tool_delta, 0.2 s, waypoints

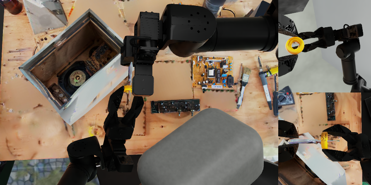R -23 915 251, -17 99 0, -98 -17 1, 12. L -26 927 175, 28 -58 76, 90 43 -1, 43. Camera 1204, 0 98 18, 100 0 0

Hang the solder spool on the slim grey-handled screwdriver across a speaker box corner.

R511498502500501500488 L493501508500500500487
